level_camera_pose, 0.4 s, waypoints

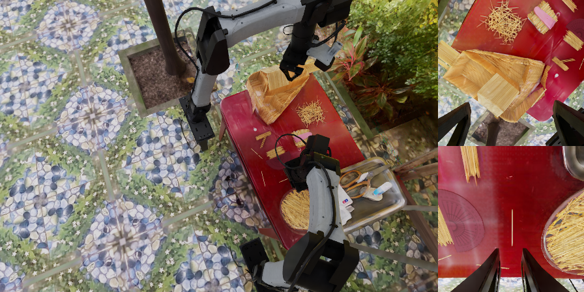R 260 816 96, -1 100 0, 38 1 -93, 25. L 249 635 427, 19 98 -11, -48 -1 -88, 88. Camera 876, 0 97 25, 100 0 0
R565704274499600500538501407025 L562659357519598489452499412088

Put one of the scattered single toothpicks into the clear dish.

R565704273499600499538499407024 L561656356522597488454499411089
